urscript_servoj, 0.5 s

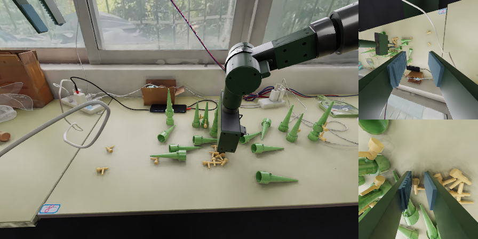R joints 45 91 -31 -96 -54 -63 -3, 522 -126 15, 19 -3 -98, -97 17 -19, 21. L joints -73 70 58 -63 8 -104 -21, 498 249 353, 0 -33 -94, 6 94 -33, 37. Torso joints 371. Base. Head 0 34. Camera 131 -2 377, 83 1 -56, 1 -100 -1
servoj([0.7891, 1.5817, -0.5399, -1.6717, -0.9470, -1.0948, -0.0558]) # right
rq_move(194) # right
servoj([-1.2809, 1.2261, 1.0074, -1.0981, 0.1441, -1.8089, -0.3599]) # left
rq_move(145) # left
set_torso([0.371])
set_base([0.000, 0.000, 0.0000])
set_head([0.0000, 0.6017])

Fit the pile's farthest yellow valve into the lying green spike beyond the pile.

servoj([0.7787, 1.5806, -0.5353, -1.6631, -0.9323, -1.1099, -0.0683]) # right
rq_move(248) # right
rq_move(147) # left
set_base([0.000, 0.000, 0.0004])
